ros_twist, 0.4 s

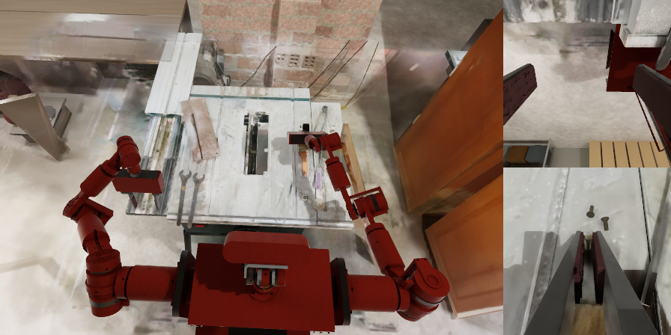R 726 -184 17, 70 4 -71, 5 -100 0, 6. L 311 434 87, -31 0 -95, -1 -100 0, 80. Camera -89 27 1156, 48 1 -88, 4 -100 1

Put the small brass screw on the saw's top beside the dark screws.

right_twist: {linear: {x: 0.001, y: 0.001, z: -0.003}, angular: {x: 0.00, y: 0.01, z: 0.00}}
right_gripper: {position: 0.021}
left_twist: {linear: {x: 0.000, y: 0.000, z: 0.000}, angular: {x: 0.00, y: 0.00, z: 0.00}}
left_gripper: {position: 0.079}
